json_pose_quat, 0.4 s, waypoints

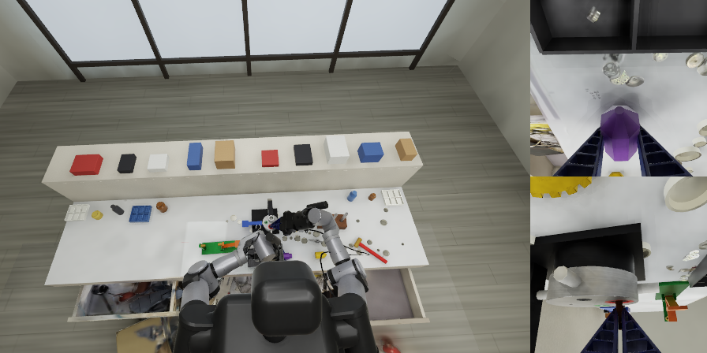R 439 -35 66, 12 71 -70, -99 16 0, 6. L 293 -83 17, 1 -34 -94, 100 3 0, 31. Camera 31 19 1317, 49 -2 -87, -5 -100 0
{"right": {"position": [0.439, -0.035, 0.066], "rotation": [0.297, -0.596, 0.702, 0.253], "gripper": 0.006}, "left": {"position": [0.293, -0.083, 0.017], "rotation": [0.124, 0.686, 0.708, -0.117], "gripper": 0.031}}

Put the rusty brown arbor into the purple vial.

{"right": {"position": [0.437, -0.038, 0.121], "rotation": [0.297, -0.595, 0.703, 0.253], "gripper": 0.000}, "left": {"gripper": 0.000}}
